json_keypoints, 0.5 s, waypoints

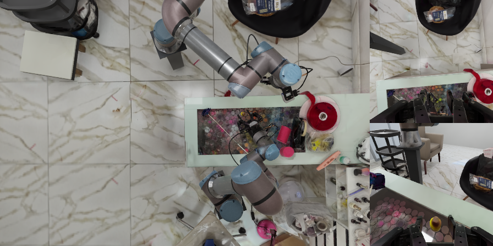R 245 -54 23, -13 73 -67, 98 17 0, 51. L 366 44 402, 0 0 -100, 91 -42 0, 43. Camera 0 10 1981, -4 0 -100, 94 -35 -4
{"right": {"points": [260.3, -142.2, 103.0, 209.8, -60.6, 22.5, 279.9, -48.2, 22.6]}, "left": {"points": [366.2, 44.4, 522.1, 395.1, 31.1, 402.2, 337.5, 57.5, 402.1]}}

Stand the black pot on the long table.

{"right": {"points": [265.6, -167.4, 168.0, 215.5, -85.7, 87.5, 285.3, -73.7, 87.4]}, "left": {"points": [366.2, 44.6, 522.2, 395.3, 31.2, 402.2, 337.3, 57.8, 402.1]}}
